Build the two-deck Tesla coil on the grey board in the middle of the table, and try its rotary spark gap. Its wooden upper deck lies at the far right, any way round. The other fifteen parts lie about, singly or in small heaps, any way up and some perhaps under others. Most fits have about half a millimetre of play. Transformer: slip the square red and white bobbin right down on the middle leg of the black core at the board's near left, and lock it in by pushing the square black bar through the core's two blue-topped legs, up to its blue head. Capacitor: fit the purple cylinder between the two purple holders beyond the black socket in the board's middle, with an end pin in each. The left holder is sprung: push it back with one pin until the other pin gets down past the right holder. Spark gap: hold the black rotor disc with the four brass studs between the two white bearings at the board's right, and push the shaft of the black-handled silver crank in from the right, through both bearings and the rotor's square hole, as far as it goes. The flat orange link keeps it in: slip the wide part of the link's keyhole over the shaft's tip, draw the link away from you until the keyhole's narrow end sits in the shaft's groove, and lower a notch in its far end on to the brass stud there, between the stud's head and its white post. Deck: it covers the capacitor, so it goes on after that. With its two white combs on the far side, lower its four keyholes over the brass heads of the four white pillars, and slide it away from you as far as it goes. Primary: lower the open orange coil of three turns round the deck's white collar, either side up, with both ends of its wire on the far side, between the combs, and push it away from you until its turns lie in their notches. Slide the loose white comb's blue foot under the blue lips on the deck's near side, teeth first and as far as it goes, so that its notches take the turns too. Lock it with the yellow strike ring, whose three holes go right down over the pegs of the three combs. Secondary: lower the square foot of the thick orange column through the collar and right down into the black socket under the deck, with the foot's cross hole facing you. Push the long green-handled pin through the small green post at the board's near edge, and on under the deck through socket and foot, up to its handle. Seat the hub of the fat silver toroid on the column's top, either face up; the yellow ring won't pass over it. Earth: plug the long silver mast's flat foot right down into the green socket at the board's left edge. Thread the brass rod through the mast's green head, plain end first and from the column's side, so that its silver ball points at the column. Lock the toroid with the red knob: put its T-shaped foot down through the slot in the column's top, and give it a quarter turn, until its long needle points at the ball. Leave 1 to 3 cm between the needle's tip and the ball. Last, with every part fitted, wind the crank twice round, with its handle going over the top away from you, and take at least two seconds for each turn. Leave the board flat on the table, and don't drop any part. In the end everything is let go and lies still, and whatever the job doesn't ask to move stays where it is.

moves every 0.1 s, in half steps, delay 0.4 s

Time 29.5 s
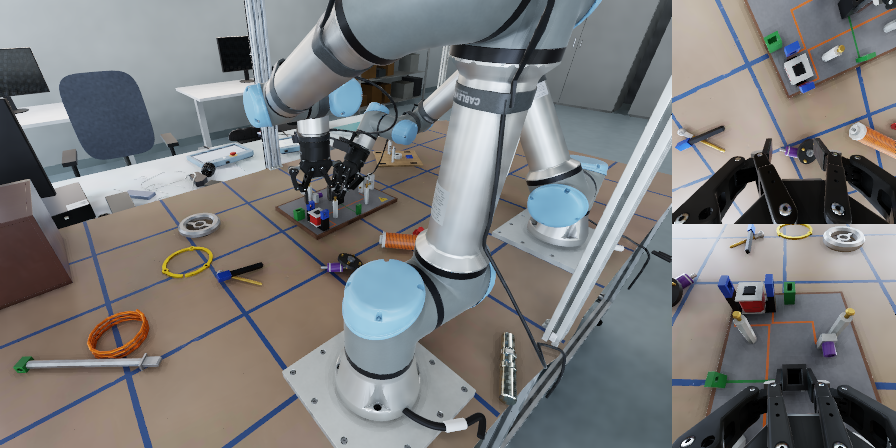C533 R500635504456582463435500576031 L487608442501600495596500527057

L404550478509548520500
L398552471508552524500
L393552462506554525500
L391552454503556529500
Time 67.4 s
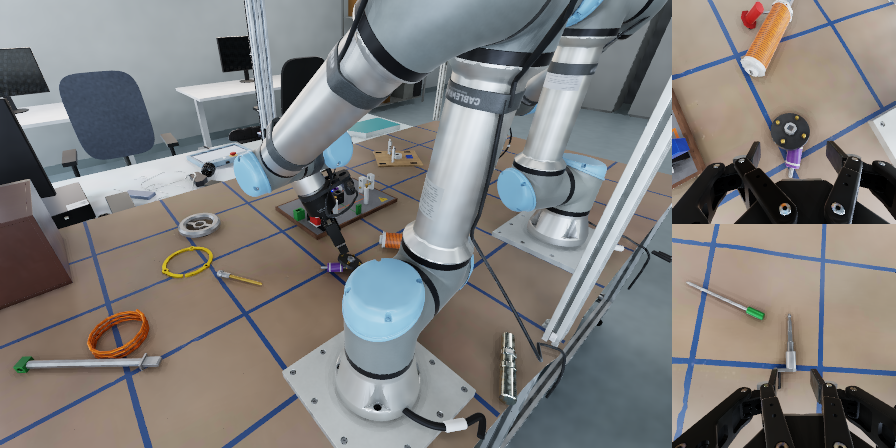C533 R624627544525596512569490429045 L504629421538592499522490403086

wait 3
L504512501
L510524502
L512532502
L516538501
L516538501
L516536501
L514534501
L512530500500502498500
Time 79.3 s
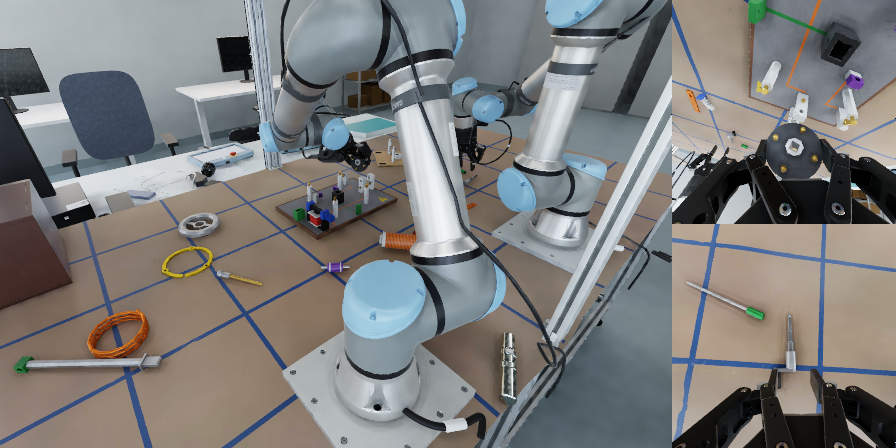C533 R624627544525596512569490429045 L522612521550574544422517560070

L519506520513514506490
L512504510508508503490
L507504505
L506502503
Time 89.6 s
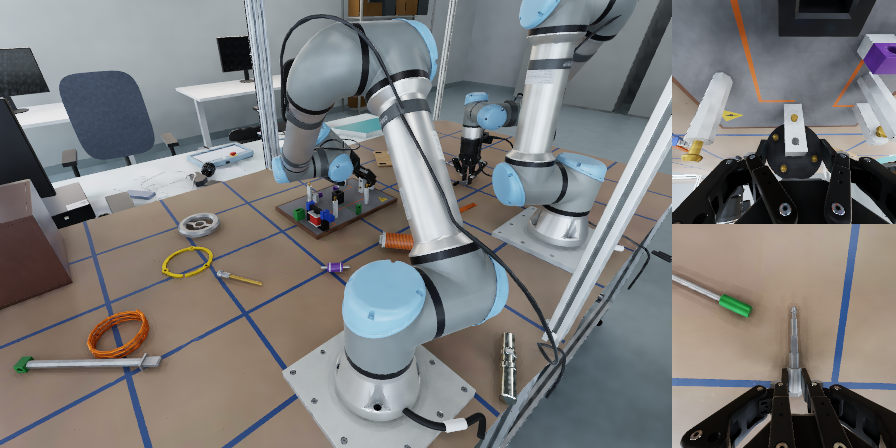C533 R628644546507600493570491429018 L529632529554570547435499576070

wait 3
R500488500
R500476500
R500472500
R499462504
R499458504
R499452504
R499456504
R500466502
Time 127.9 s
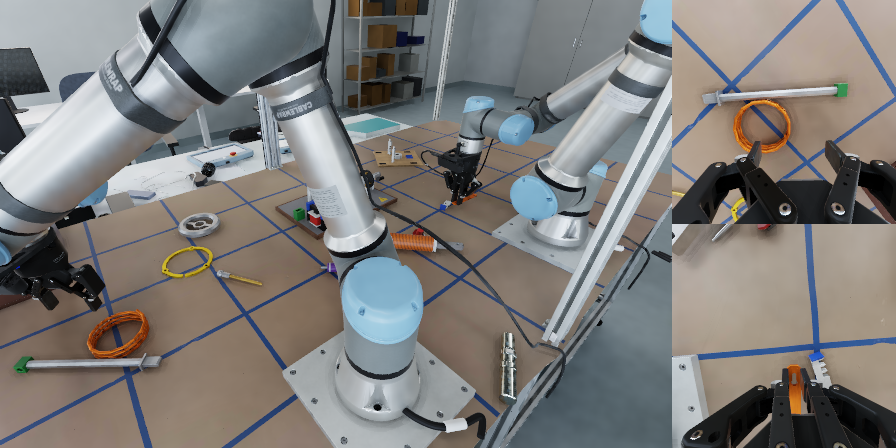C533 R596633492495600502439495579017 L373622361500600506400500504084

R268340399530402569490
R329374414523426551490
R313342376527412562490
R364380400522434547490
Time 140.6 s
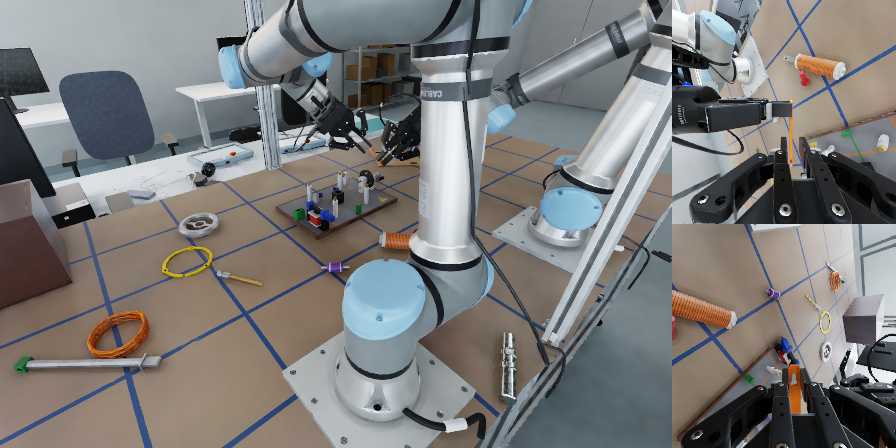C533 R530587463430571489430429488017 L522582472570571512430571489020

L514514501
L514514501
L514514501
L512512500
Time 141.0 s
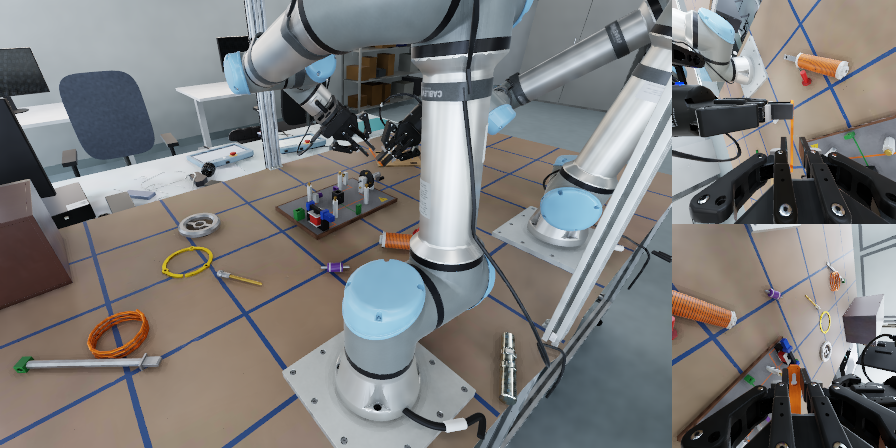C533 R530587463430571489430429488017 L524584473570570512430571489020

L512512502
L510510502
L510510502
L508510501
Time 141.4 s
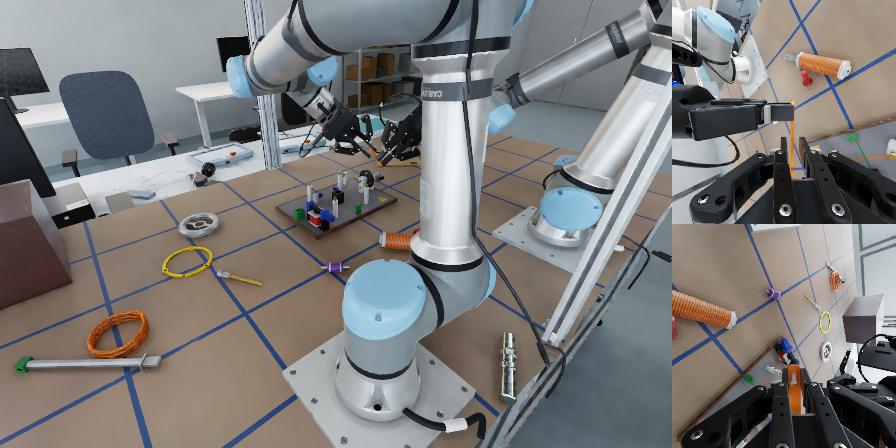C533 R530587463430571489430429488017 L526585473570570512431571489020

L508510499
L508508499
L508508499
L508508499
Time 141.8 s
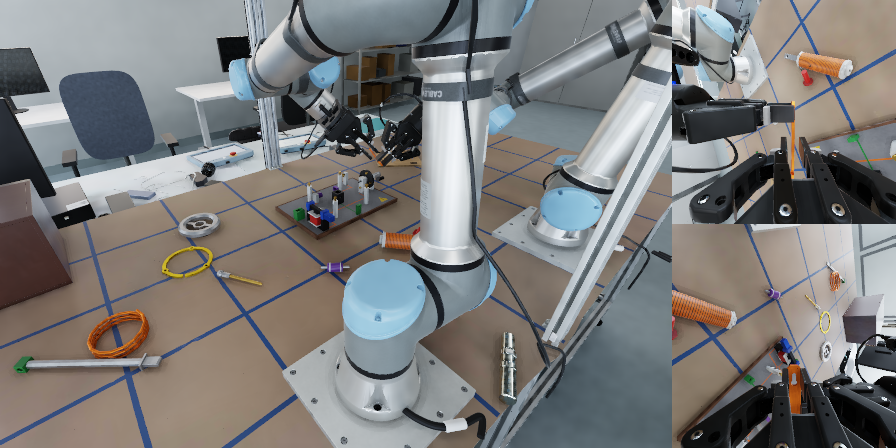C533 R530587463430571489430429488017 L527586473570570512431571489020

L508508501
L508508501
L508508501
L508508501
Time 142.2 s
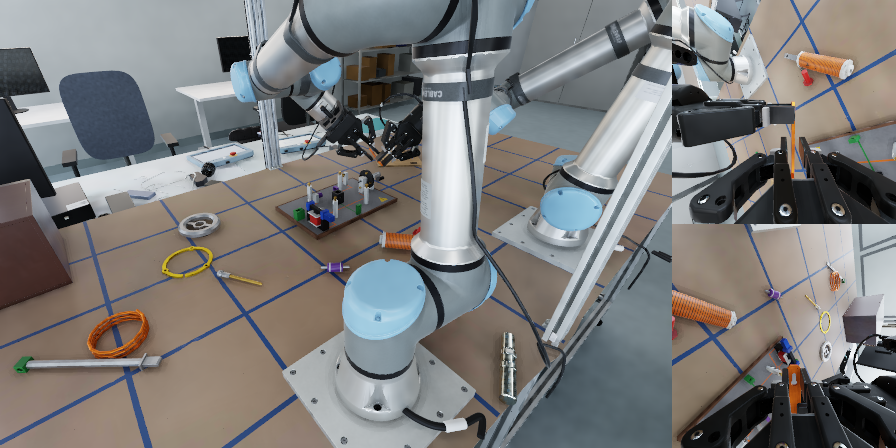C533 R530587463430571489430429488017 L528587473570570512431571489020

L508508499
L506506499
L504506499
L504504501
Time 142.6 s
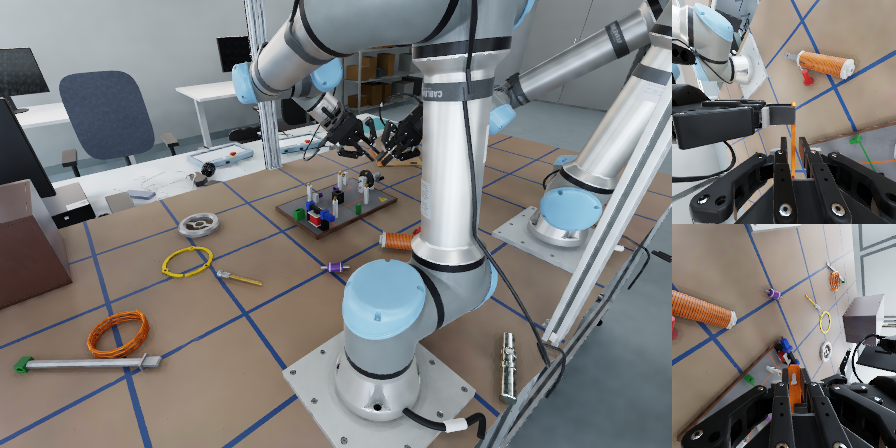C533 R530587463430571489430429488017 L528588473570570512431571489020

L502504500
hold
hold
hold
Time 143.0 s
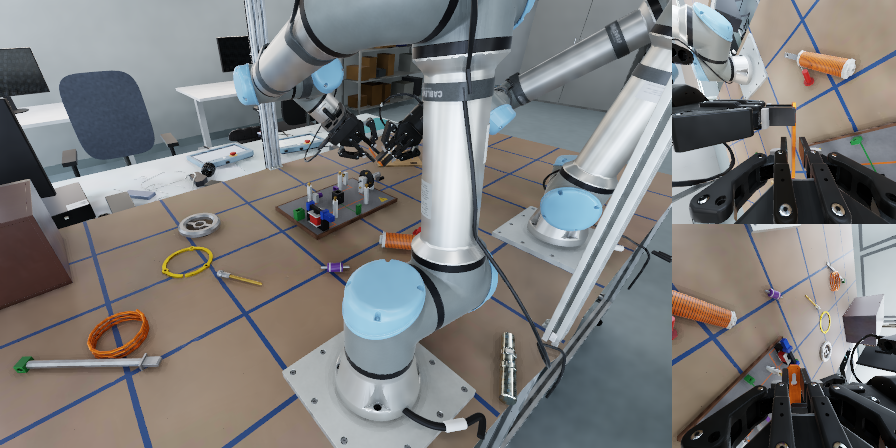C533 R530587463430571489430429488017 L529589473570570512431571488020

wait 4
L500498500500500500480
L500498500500500500480
L500498500500500500480
hold
L500498500500500500490
L500498500500500500495
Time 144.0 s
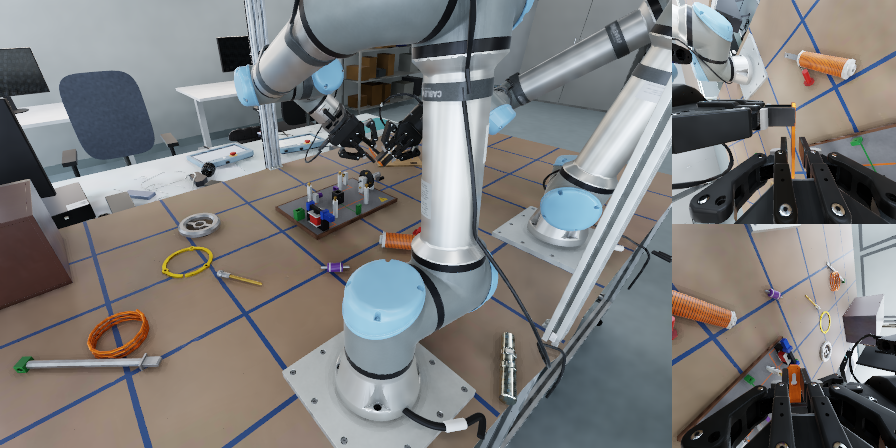C533 R530587463430571489430429488017 L529589473570570512431571488020

L500498500500500500495
L500500500500500500495
hold
hold
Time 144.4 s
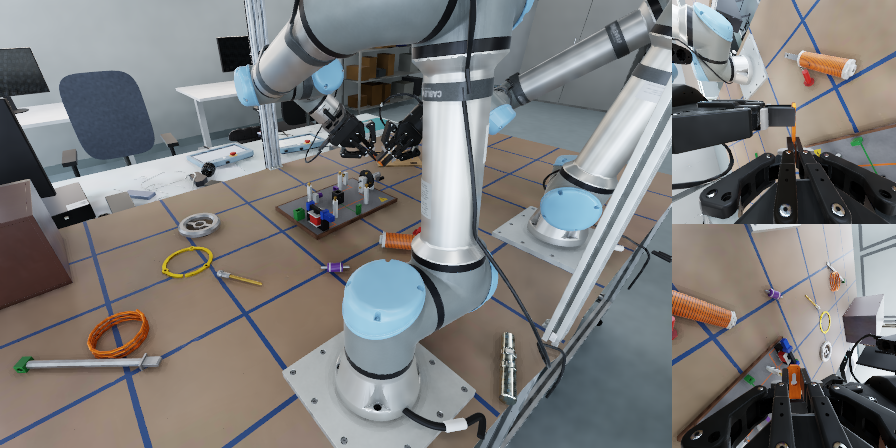C533 R530587463430571489430429488017 L529589473570570511431571488004

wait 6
R500500500500500500514
R500500500500500500513
R500500500500500500513
R500500500500500500513
R500498500500500502507
hold
hold
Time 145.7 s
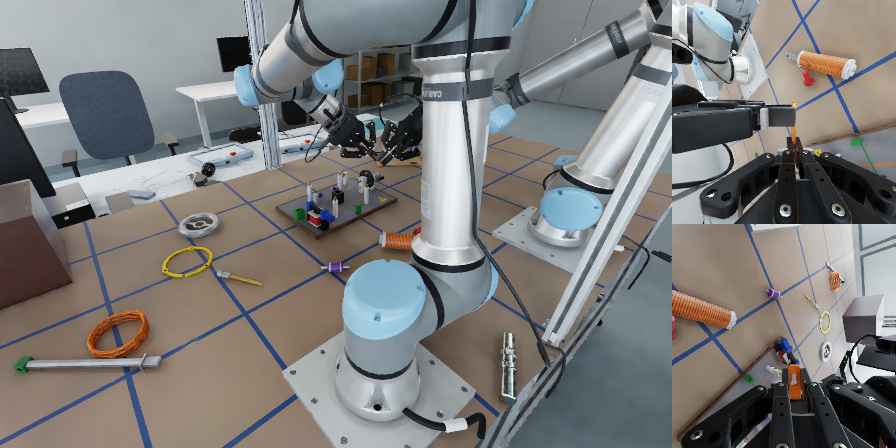C533 R530587463430571489430430488024 L529589474570570512431571488004

hold
hold
hold
hold
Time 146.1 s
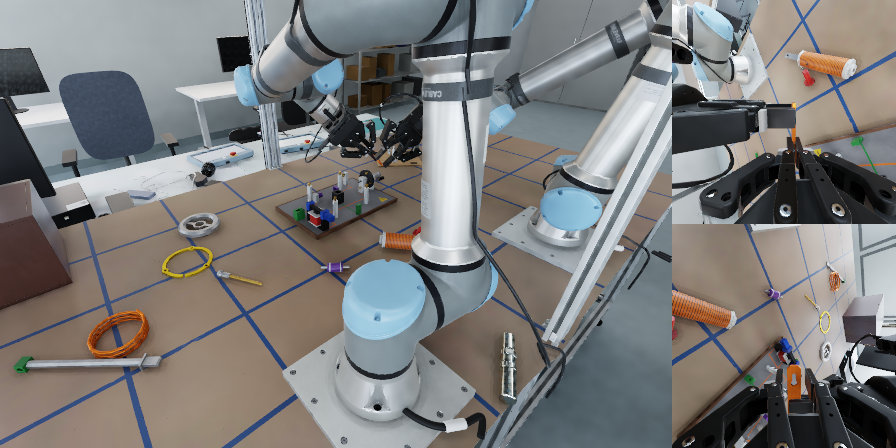C533 R530587463430571489430429488031 L529589474570570512431571488004

hold
R508492501
R516484503
R526476505
R528474505
R531470506
R532470504
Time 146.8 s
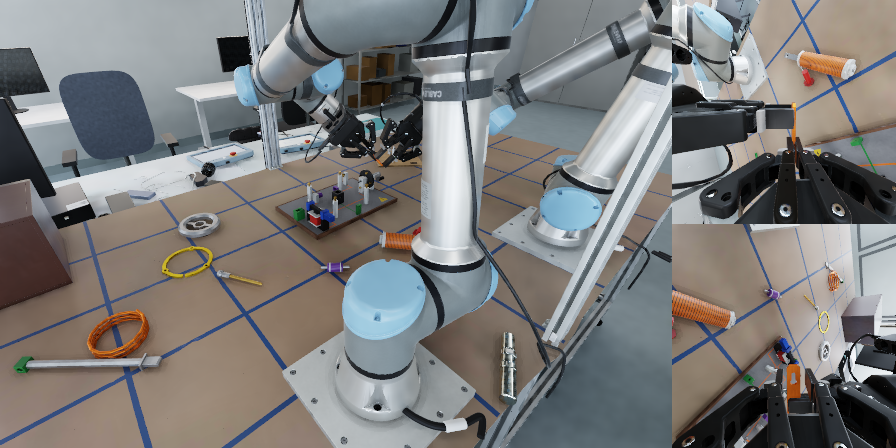C533 R530586463430570489431429488031 L529589473570570511431571488004

R534468504
R534466504
R536466505
R530472503
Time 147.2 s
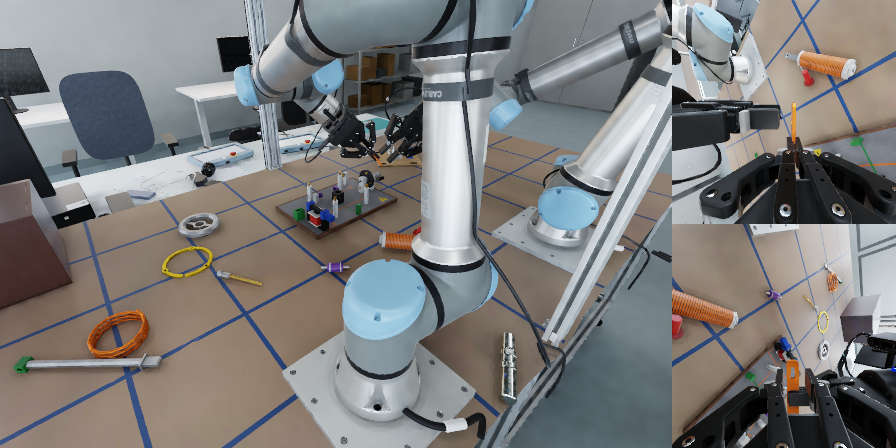C533 R533583464430570489431429488031 L529589473570570511431571488004

R522480504
R512486502
R506492501
R502496500
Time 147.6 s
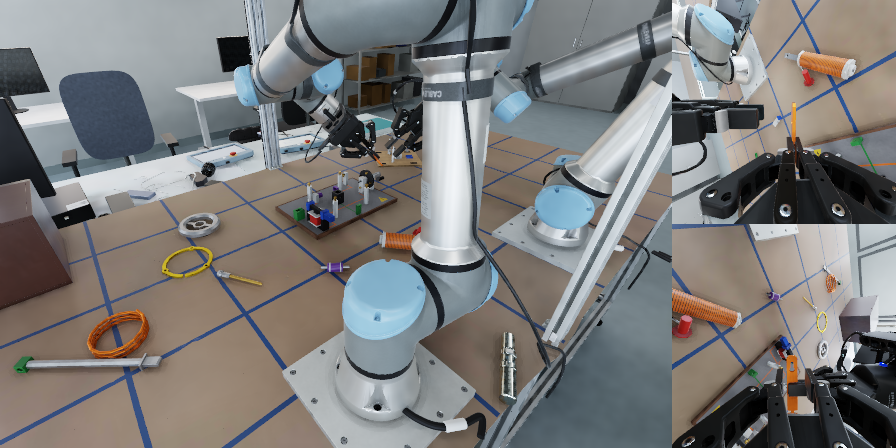C533 R538579464430570489431429488031 L529589473570570511431571488004

hold
hold
hold
R505500507500500498500
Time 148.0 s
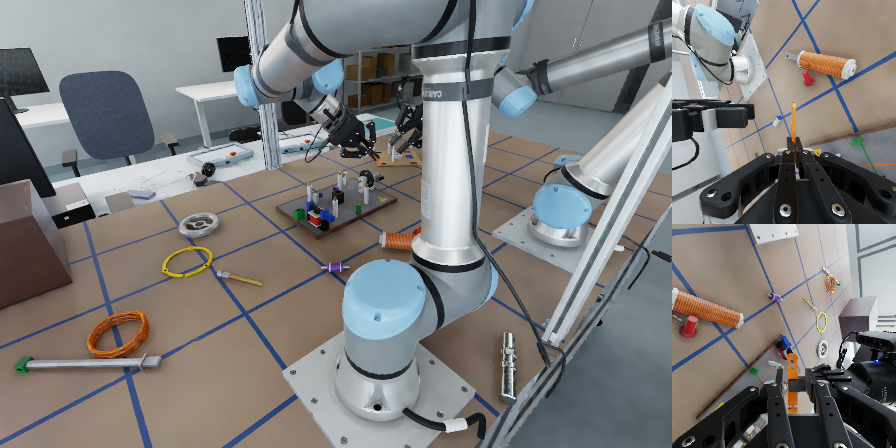C533 R539577464430570489431429488031 L529589473570570511431571488004

R522508526497504493500
R544518549492506488500
R571526570487512481500
R593532582482514478500
R609534583475518479500
R616530576471518480500
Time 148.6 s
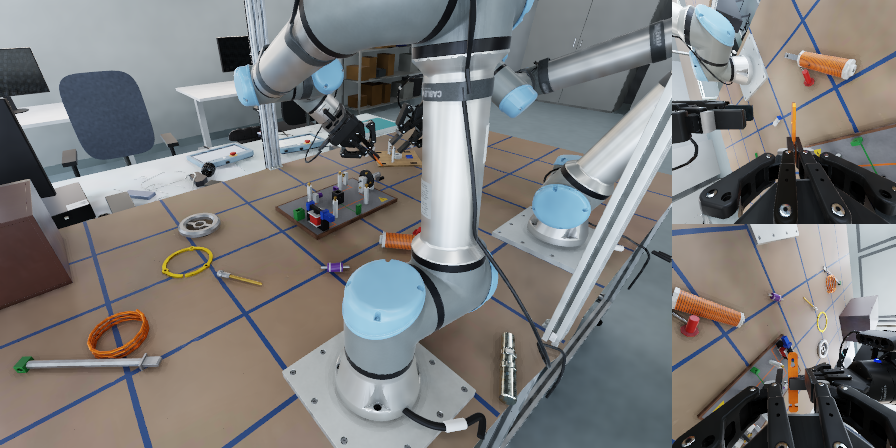C533 R541578466431571489429430489031 L529589473570570511431571488004

R613526561470520486500
R597518546473518491500
R574512530479514494500
R548508517484510497500
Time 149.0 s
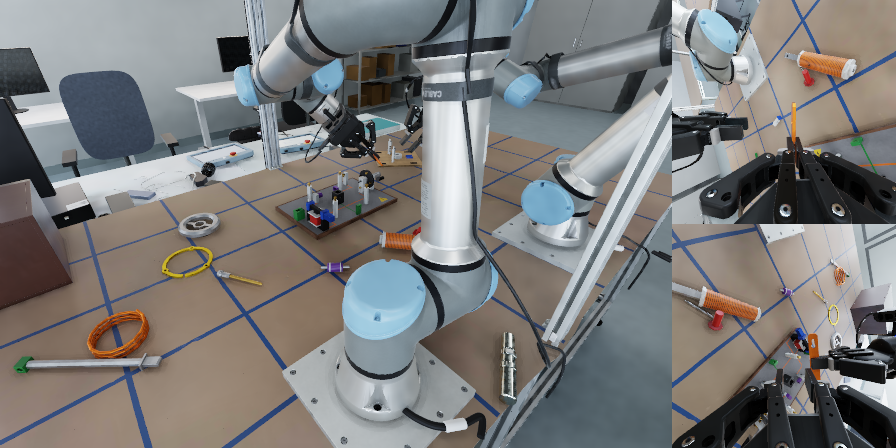C533 R552582476437576487423436499031 L529589473570570511431571488004

R527506507490506498500
R513504504494504499500
R506502501
hold
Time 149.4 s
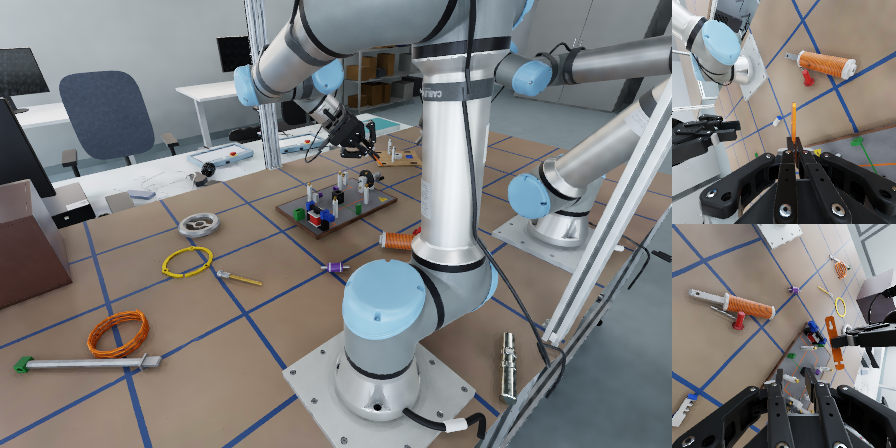C533 R563584481439577483421440511031 L529589473570570511431571488004

hold
hold
R497500506
R492498519492504499500
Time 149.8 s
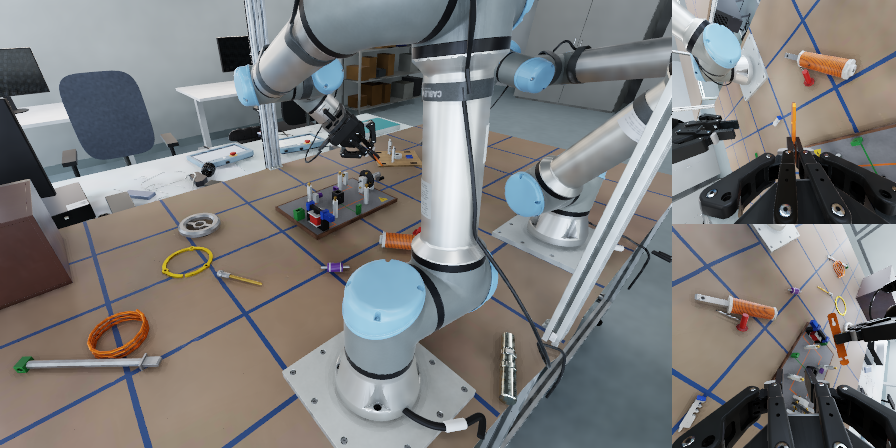C533 R565584482439577482421440514031 L529589473570570511431571488004

R482498541485510495500
R471498570475516491500
R460504598464524487500
R450516627454530484500
R442532652446534482500
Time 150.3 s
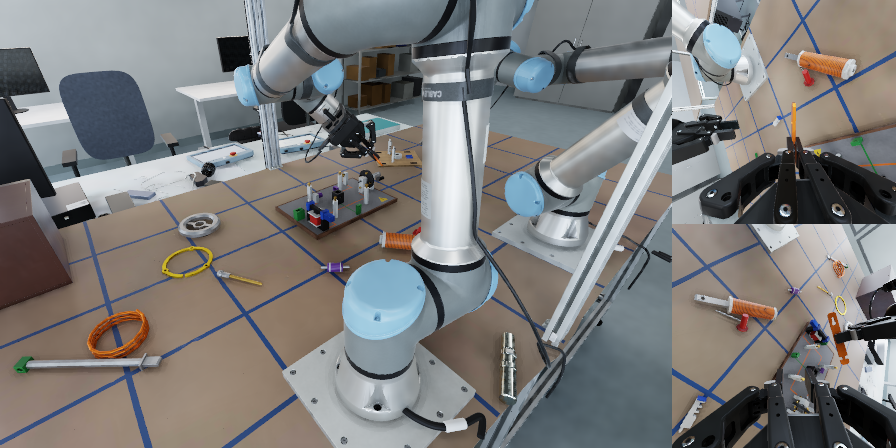C533 R564584483439577482421441516031 L529589473570570511431571488004

R434554671443538479500
R432576683439540477500
R431602687438542474500
R434622683438542472500
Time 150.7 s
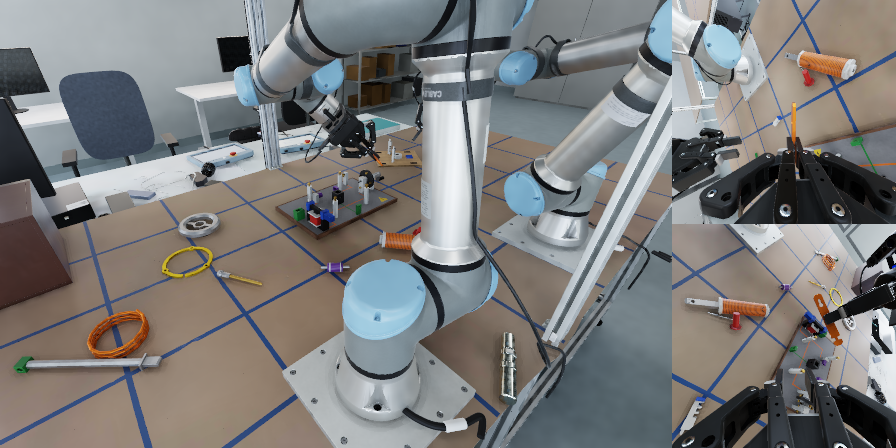C533 R559584495441577476420449533031 L529589473570570511431571488004

R440638674440540473500
R447646657446536474500
R457644634451532477500
R466628606461526481500
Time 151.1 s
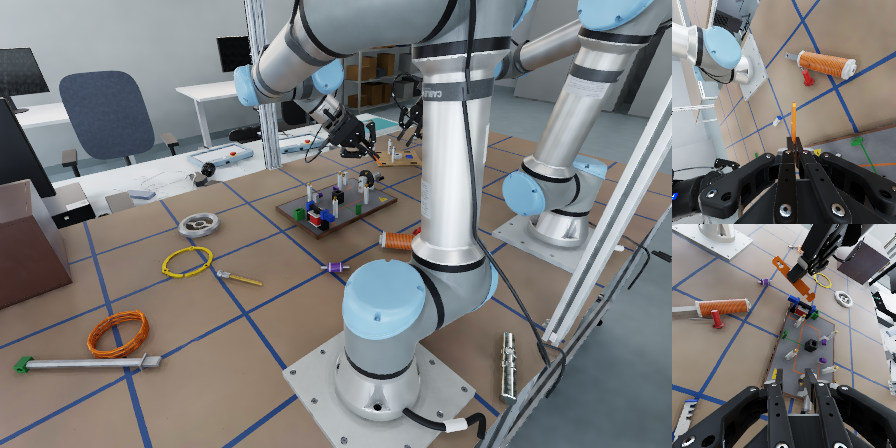C533 R551593517443575466424469557031 L529589473570570511431571488004

R476600575470518484500
R485568548481512491500
R491540527489506494500
R496522513494504497500
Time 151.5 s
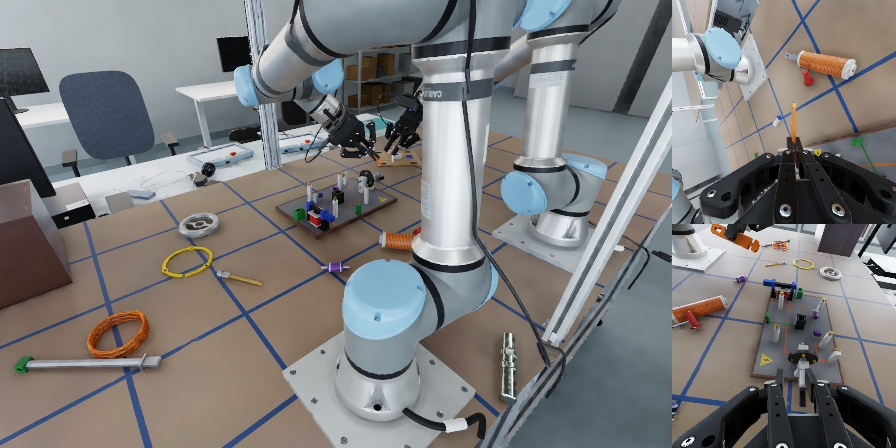C533 R545610536446572457431491572031 L529589473570570511431571488004

R497512506
R497506504
R498504502
hold
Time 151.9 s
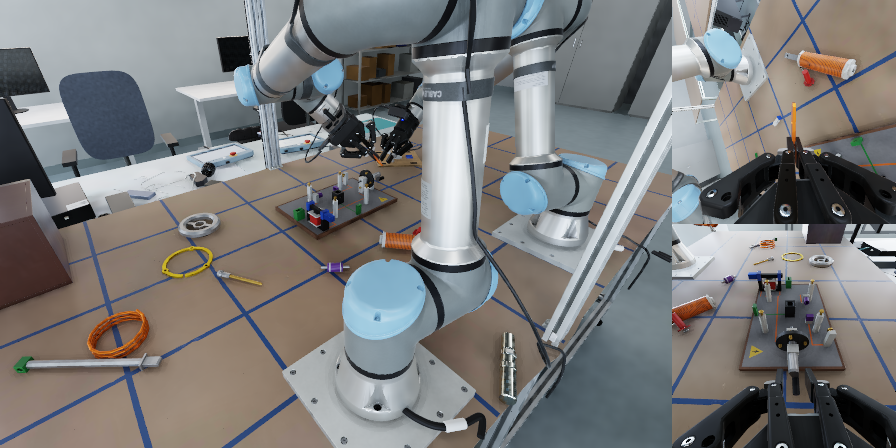C533 R544618541446571454435499576031 L529589473570570511431571488004

hold
hold
hold
L498504502497500504495
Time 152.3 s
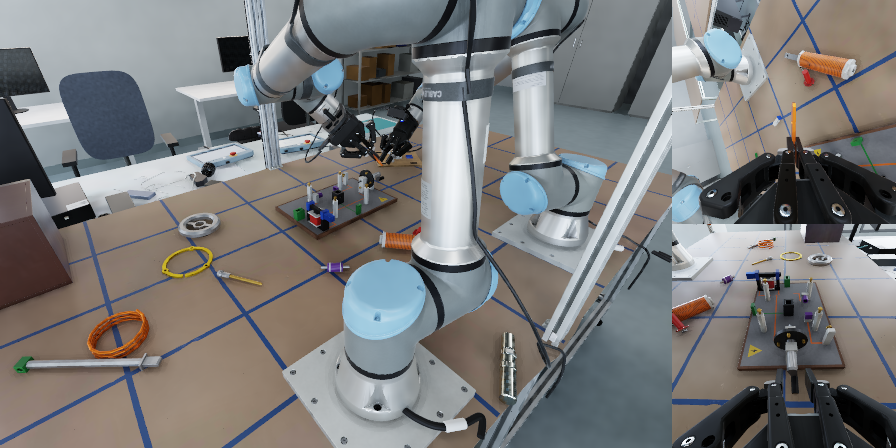C533 R543619542446571454435500576031 L529589473570570511431571488004

L492516511494500509495
L484534523487498518495
L472554540480494529495
L461574560474490542495
L448590582470484553495
L439602603470476564495
L432606626473468570495
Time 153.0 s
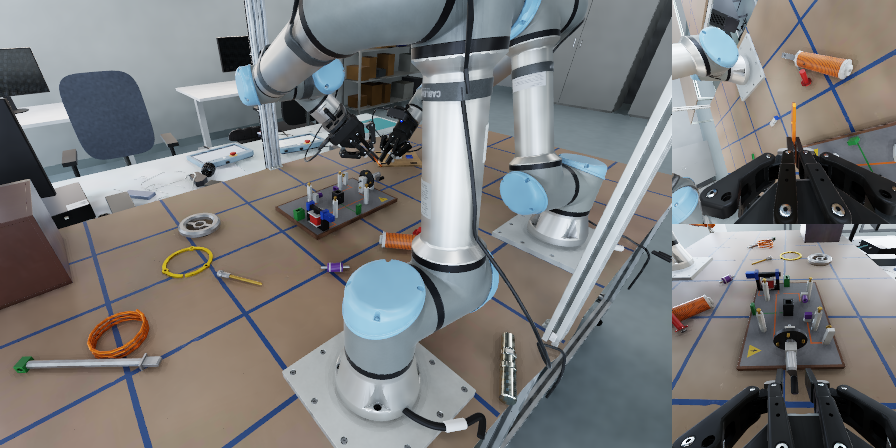C533 R543619542446571454435500576031 L528591475567574509428567486004

L431604644480460576495
L432596658488454577495
L439586666499448575495
L449572666507446570495
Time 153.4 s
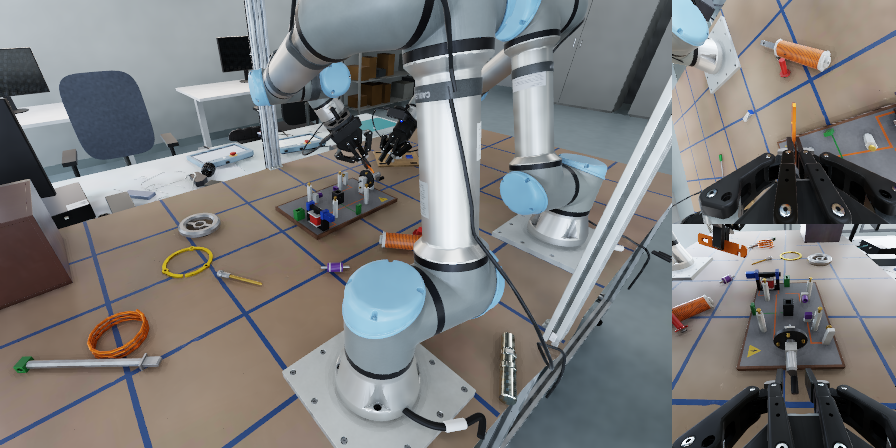C533 R543619541446571454435500576031 L522602485548588503416547473004

L461558658515446564495
L472544643518452556495
L482532619518458544495
L490520588515468531495
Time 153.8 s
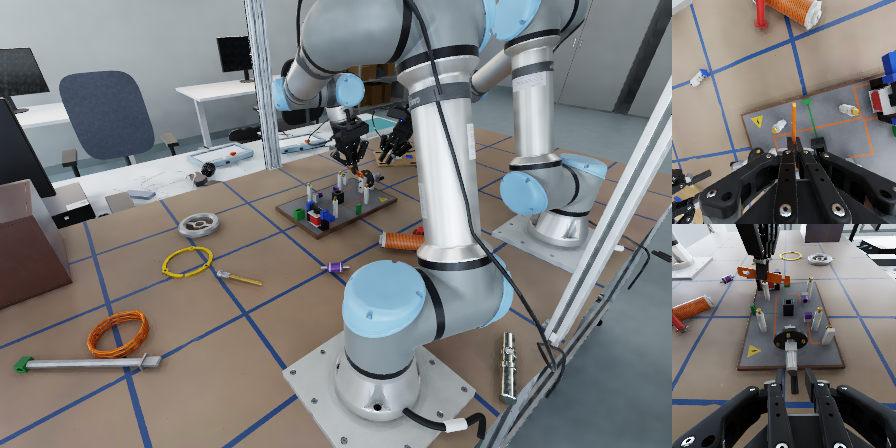C533 R543619541446571454435500576031 L513614504517598504413517455004

L495512558511480520495
L498508532506488511495
L499506518503494507495
L501504508
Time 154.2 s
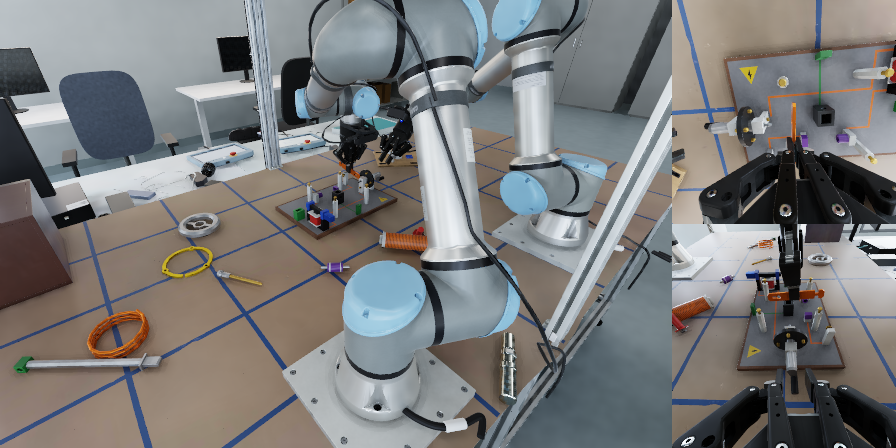C533 R543619541446571454435500576031 L510619520493599512421502439004

L501502504
hold
hold
hold
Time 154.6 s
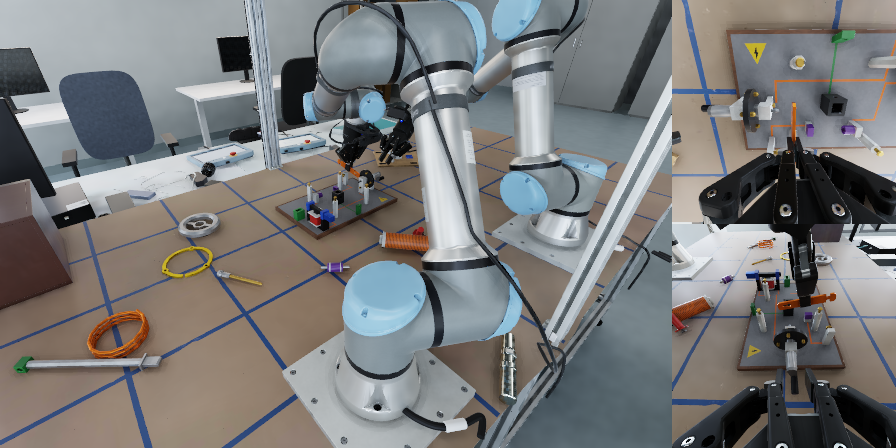C533 R543619541446571454435500576031 L510619524487598514424500435004

hold
hold
hold
R495508495
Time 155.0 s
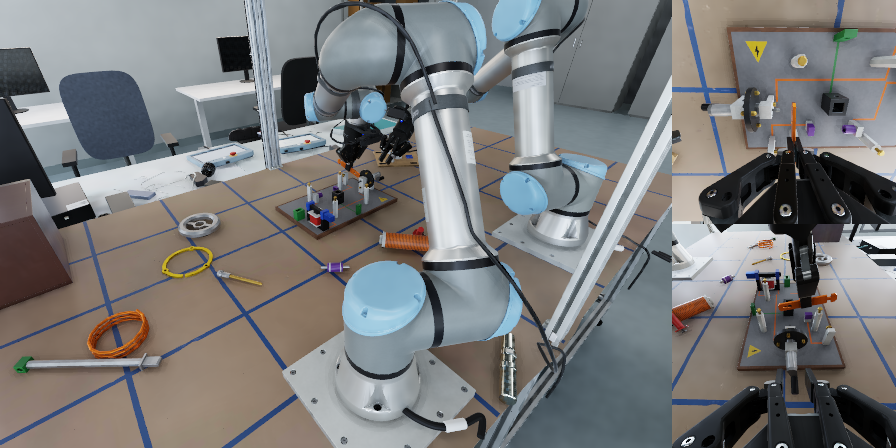C533 R543619541446571454435500576031 L510620524487598514424499435004

R488516490
R482524485
R479528482
R479530480
R479528482
R481526482
R482524485
R482522485
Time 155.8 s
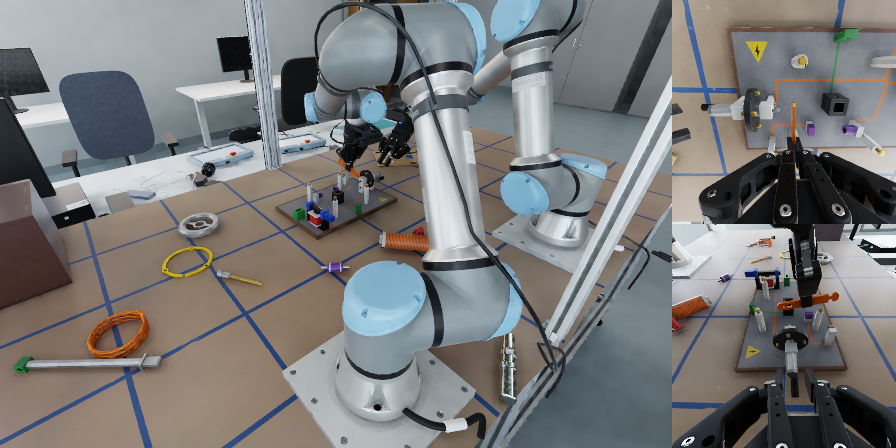C533 R541621540446571455435500576031 L510620524487598514424499435004

R484520485
R488516490
R490514490
R492514490
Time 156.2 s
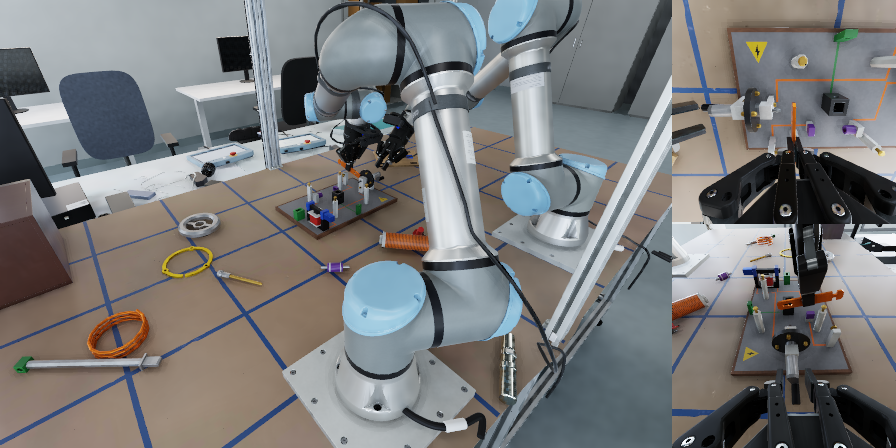C533 R539624538446571455435499576031 L510620524487598514424499435004

R492512490
R492512490
R491512492
R491512492
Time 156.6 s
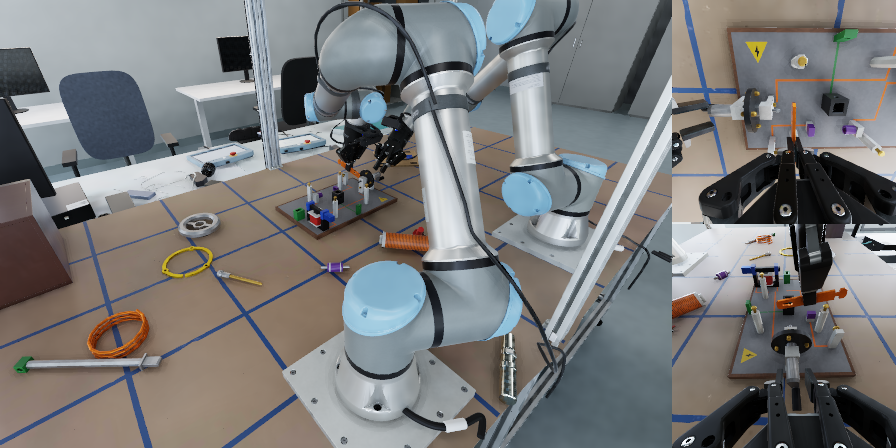C533 R538626537446571455435499576031 L510620524487598514424499435004

R491510492
R491510492
R493508493
R493508495
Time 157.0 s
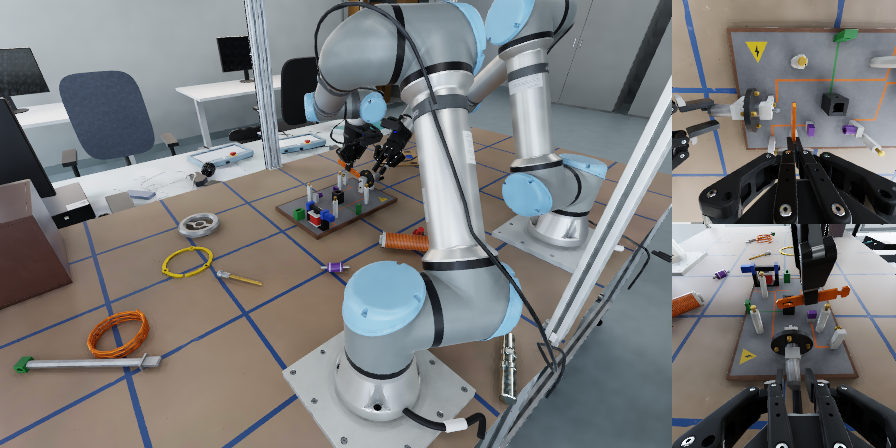C533 R537627536446571455435499576031 L510620524487598514424499435004

R495508495
R495508495
R495508495
R495508493
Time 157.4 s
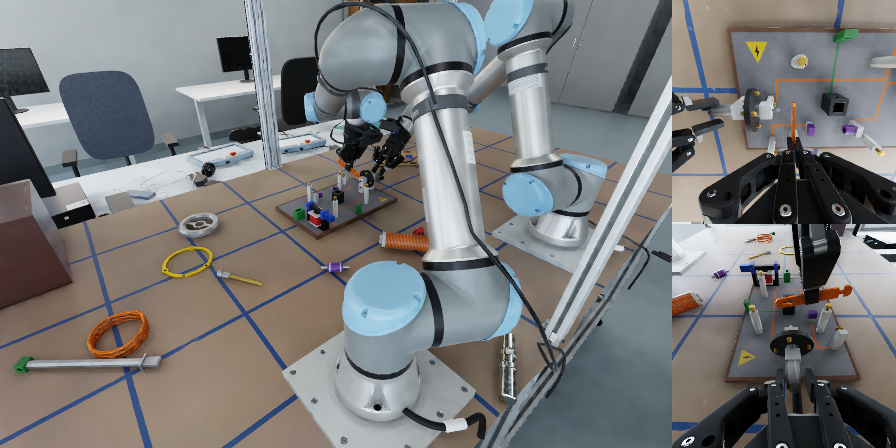C533 R536628536446571455435499576031 L510620524487598514424499435004

R495508493
R495508493
R493508495
R493508495
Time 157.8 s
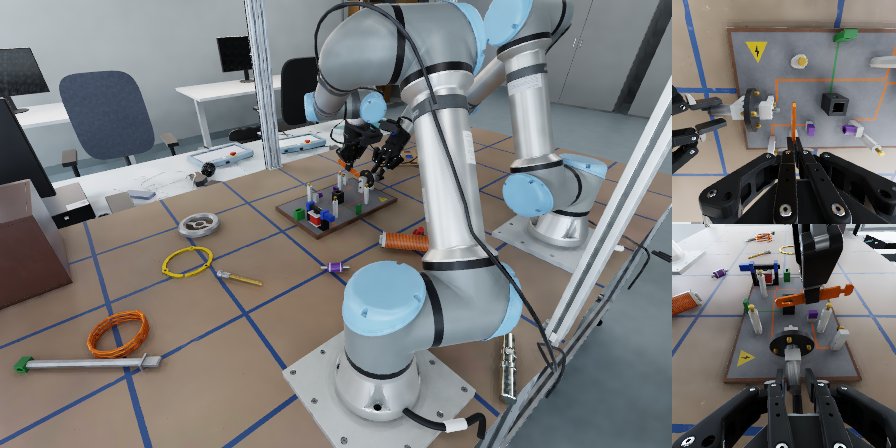C533 R536629535446571455435499576031 L510620524487598514424499435004

R495506495
R497504495
R498502498
R498502498
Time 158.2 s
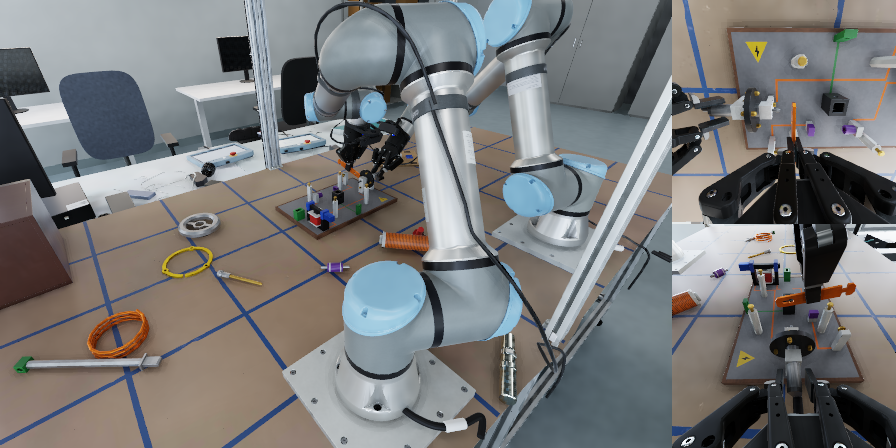C533 R535629535446571455435500576031 L510620524487598514424499435004

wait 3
R500500500500500500470
R500500500500500500470
R500500500500500500470
hold
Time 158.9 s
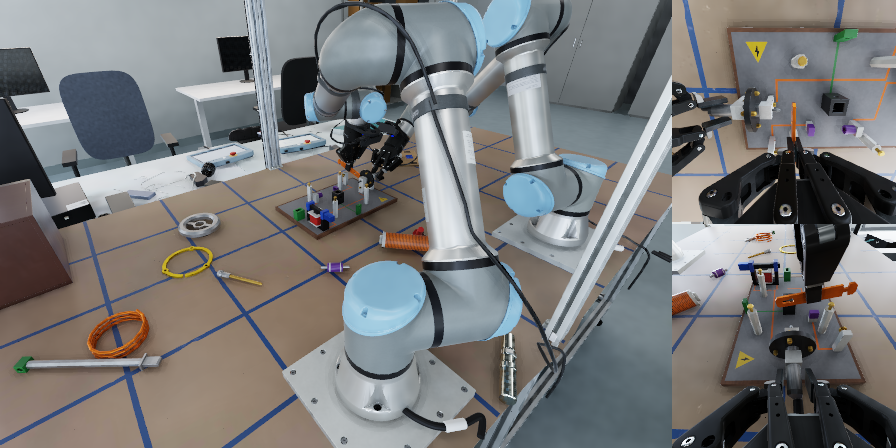C533 R535630534446571454435500576031 L510620524487598514424499435004

R500500500500500500481
R500500500500500500481
R500500500500500500481
hold
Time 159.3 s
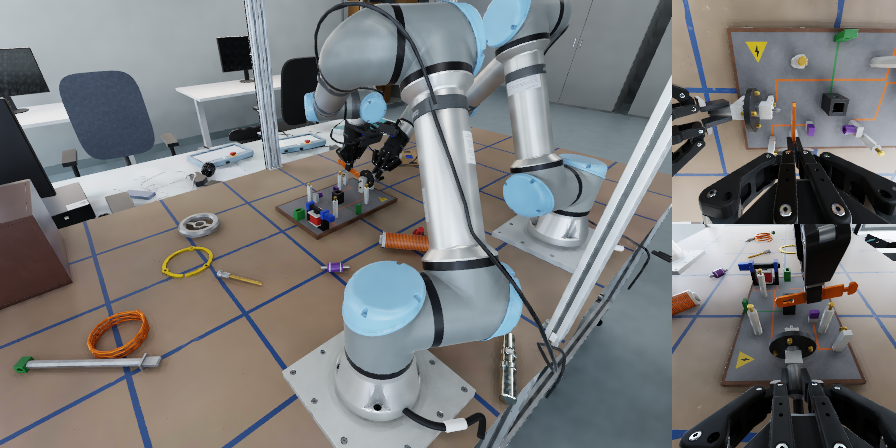C533 R535630534446571454435500576019 L510620524487598514424499435004

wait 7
L500512500
L500524500
L500534500
L500540498
L500540500500500498495
L500538500
L502538500
L500536500
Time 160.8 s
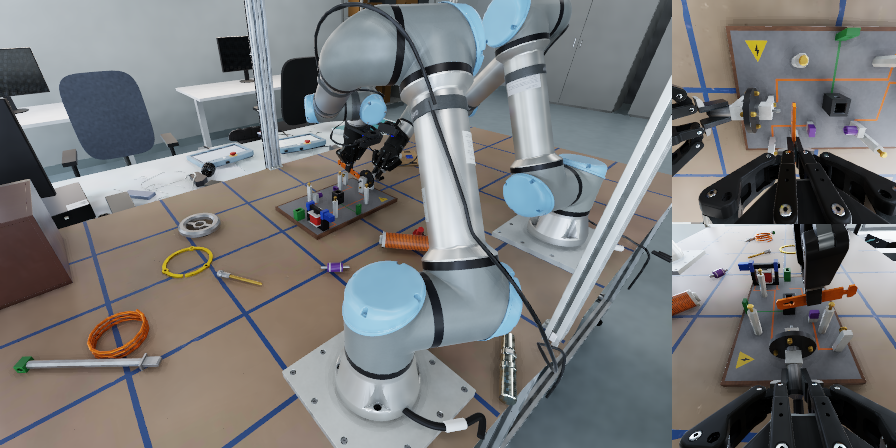C533 R535630534446571454435500576019 L510622524487598515424500435004

L502532500
L504526503
L507522505
L509518506
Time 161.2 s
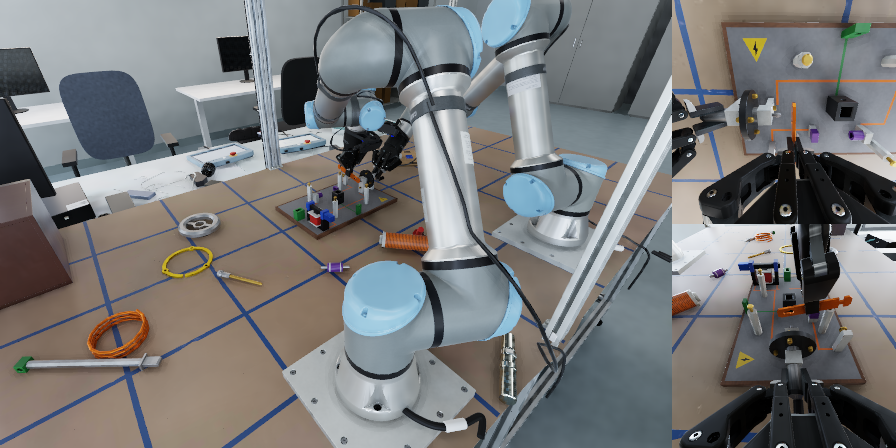C533 R535630534446571454435500576019 L510626524488598515424500435004

L509514506
L511510508
L511506508
L511506508
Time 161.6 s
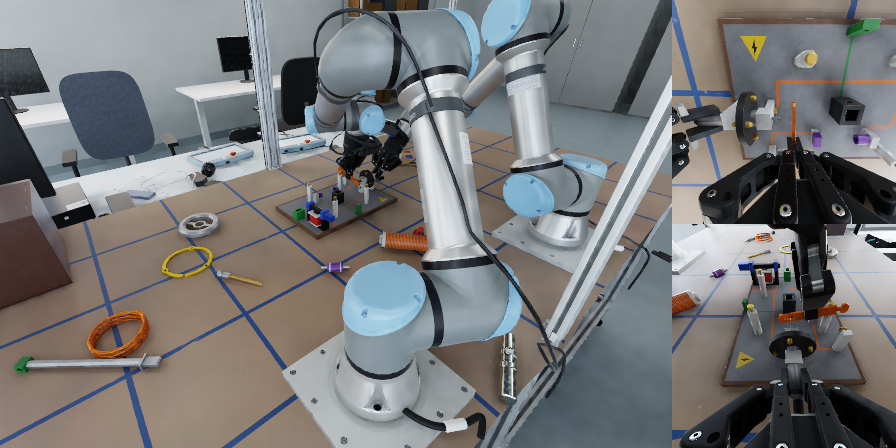C533 R535630534446571454435500576019 L510629525488598515424500435004

L511504508
L507504505
L507504505
L507504505
